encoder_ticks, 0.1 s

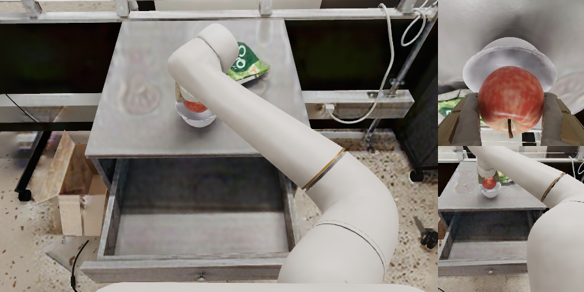R joints 21 27 31 51 -32 75 -146, 752 93 563, 49 9 -87, -19 98 0, 77. Camera 153 33 1149, 60 1 -80, 1 -100 0
2292,2352,2396,2627,1684,2899,384,77

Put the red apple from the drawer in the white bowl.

2286,2353,2399,2636,1683,2890,388,36
